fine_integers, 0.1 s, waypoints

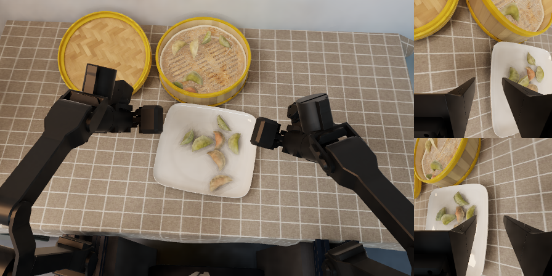R 295 -153 92, 46 35 -81, -8 -90 -43, 40. L 331 165 90, 35 -40 -84, -15 -92 37, 39. Camera 3 7 801, 38 0 -93, 2 -100 1
29492,-15278,9182,-26403,2469,-6226,3979,33092,16485,9007,26806,-1004,5372,3939

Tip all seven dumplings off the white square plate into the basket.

29019,-14851,8580,-26347,2508,-6087,3247,32731,16052,8511,26714,-1019,5196,3251
